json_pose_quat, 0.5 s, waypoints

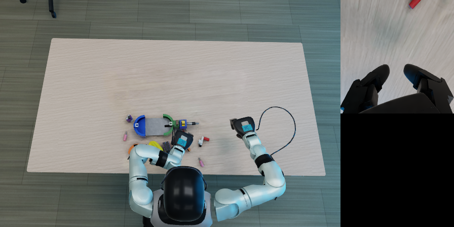R 314 -256 138, 0 0 -100, 87 49 0, 23, tips -11 66 126, -10 97 124, -47 42 56. L 257 -13 79, 3 -1 -100, 80 -60 3, 29, tips 11 61 126, 11 97 130, 46 40 54. Camera 59 57 1200, 30 0 -95, 3 -100 1
{"right": {"position": [0.314, -0.256, 0.138], "rotation": [0.003, 0.505, 0.863, 0.000], "gripper": 0.023, "thumb": [-0.011, 0.066, 0.126], "index": [-0.010, 0.097, 0.124], "middle": [-0.047, 0.042, 0.056]}, "left": {"position": [0.257, -0.013, 0.079], "rotation": [0.009, 0.895, 0.446, 0.010], "gripper": 0.029, "thumb": [0.011, 0.061, 0.126], "index": [0.011, 0.097, 0.130], "middle": [0.046, 0.040, 0.054]}}

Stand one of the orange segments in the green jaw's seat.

{"right": {"position": [0.320, -0.263, 0.146], "rotation": [-0.005, 0.525, 0.851, 0.007], "gripper": 0.030}, "left": {"position": [0.253, -0.013, 0.077], "rotation": [0.003, 0.896, 0.445, 0.004], "gripper": 0.036}}
